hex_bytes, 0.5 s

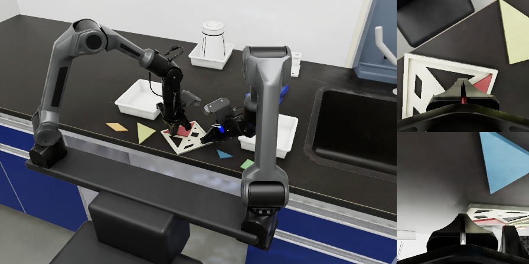R 44 708 886, -47 65 60, -78 0 -62, 0. L -83 705 890, 0 100 -1, -64 0 77, 0. Camera 730, 0 62 78, 100 0 0

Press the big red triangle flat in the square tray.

7527E47D28047BE7FBFFF8027FE7FC800800800FFF
